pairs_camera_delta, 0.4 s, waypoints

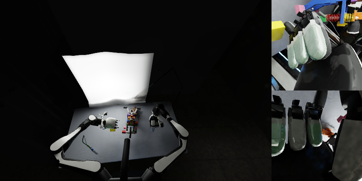R 157 373 1039, -64 73 -23, -2 -32 -95, 27, tips 44 96 65, 48 47 73, 19 76 -1, 32 72 -13, 47 73 -29. L -225 348 1062, 5 68 73, 100 -2 -5, 50, tips 12 -109 68, 18 -36 75, 9 -76 -4, 27 -74 -14, 44 -77 -30. Camera 1200, 1 -63 -78

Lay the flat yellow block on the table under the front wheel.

R: position x=-79 y=+24 z=-64 rotation rx=+5.9 ry=-24.9 rz=-8.3 grip=+15 thumb thumb_x=+0 thumb_y=+3 thumb_z=+1 index index_x=+0 index_y=-3 index_z=+1 | L: position x=+63 y=-51 z=-16 rotation rx=+9.4 ry=+5.2 rz=+3.6 grip=-47 thumb thumb_x=+0 thumb_y=+0 thumb_z=+0
